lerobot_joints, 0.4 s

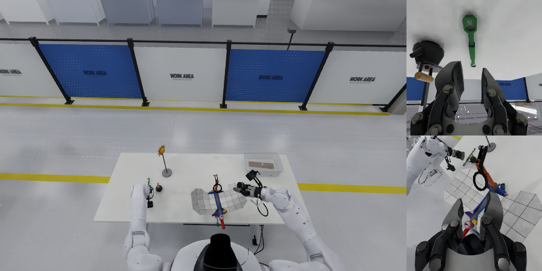R joints -56 -33 69 -112 6 -10 50, 447 -136 350, 40 84 -36, 71 -53 -46, 36. L joints 49 -65 -87 -55 -112 0 58, 573 469 59, 48 12 -87, -24 97 1, 28. Camera -101 44 1323, 70 2 -71, 3 -100 0
{"right_j1.pos": -56.4, "right_j2.pos": -33.4, "right_j3.pos": 69.1, "right_j4.pos": -112.1, "right_j5.pos": 6.5, "right_j6.pos": -9.6, "right_j7.pos": 49.8, "right_grip.pos": 30, "left_j1.pos": 48.7, "left_j2.pos": -64.7, "left_j3.pos": -87.5, "left_j4.pos": -55.2, "left_j5.pos": -112.2, "left_j6.pos": -0.2, "left_j7.pos": 58.1, "left_grip.pos": 24}

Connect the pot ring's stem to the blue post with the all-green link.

{"right_j1.pos": -56.4, "right_j2.pos": -33.4, "right_j3.pos": 69.1, "right_j4.pos": -112.1, "right_j5.pos": 6.5, "right_j6.pos": -9.6, "right_j7.pos": 49.8, "right_grip.pos": 31, "left_j1.pos": 45.4, "left_j2.pos": -66.3, "left_j3.pos": -86.2, "left_j4.pos": -46.1, "left_j5.pos": -111.0, "left_j6.pos": 1.2, "left_j7.pos": 51.7, "left_grip.pos": 24}
